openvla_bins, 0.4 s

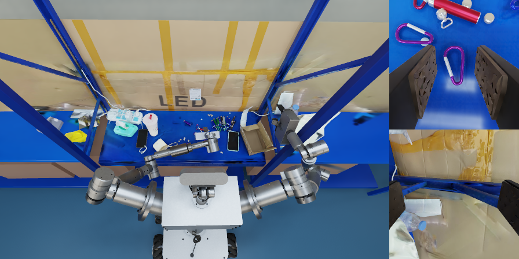R 431 -85 1079, -4 -62 78, 4 -78 -62, 78. L 68 41 1424, -7 3 100, 99 -7 7, 31. Camera 1307, 2 -49 -87

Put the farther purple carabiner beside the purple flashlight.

128 128 128 128 128 128 255 130 129 132 128 128 128 102
